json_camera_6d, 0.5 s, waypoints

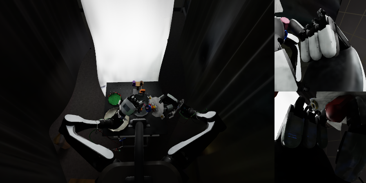R 143 103 1057, -77 11 -62, 46 77 -44, 26, tips 39 97 69, 43 48 76, 23 76 1, 39 72 -12, 53 71 -25. L 34 77 1013, 94 7 33, 29 -67 -68, 10, tips 34 -90 73, 36 -57 80, 15 -76 10, 30 -76 -4, 44 -76 -15. Camera 1157, 1 -54 -84
{"right": {"position": [0.143, 0.103, 1.057], "rotation": [-0.431, 0.628, 0.648, 0.462, 0.770, -0.439], "gripper": 0.026, "thumb": [0.039, 0.097, 0.069], "index": [0.043, 0.048, 0.076], "middle": [0.023, 0.076, 0.001], "ring": [0.039, 0.072, -0.012], "little": [0.053, 0.071, -0.025]}, "left": {"position": [0.034, 0.077, 1.013], "rotation": [-0.176, -0.737, 0.653, 0.289, -0.673, -0.681], "gripper": 0.010, "thumb": [0.034, -0.090, 0.073], "index": [0.036, -0.057, 0.080], "middle": [0.015, -0.076, 0.010], "ring": [0.030, -0.076, -0.004], "little": [0.044, -0.076, -0.015]}}

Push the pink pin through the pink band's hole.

{"right": {"position": [0.143, 0.103, 1.057], "rotation": [-0.431, 0.628, 0.648, 0.461, 0.771, -0.440], "gripper": 0.000, "thumb": [0.040, 0.097, 0.068], "index": [0.043, 0.048, 0.076], "middle": [0.023, 0.076, 0.001], "ring": [0.039, 0.072, -0.012], "little": [0.053, 0.071, -0.025]}, "left": {"position": [0.034, 0.076, 1.013], "rotation": [-0.168, -0.733, 0.659, 0.286, -0.676, -0.680], "gripper": 0.000, "thumb": [0.034, -0.091, 0.074], "index": [0.036, -0.057, 0.080], "middle": [0.015, -0.076, 0.010], "ring": [0.031, -0.076, -0.004], "little": [0.044, -0.076, -0.015]}}
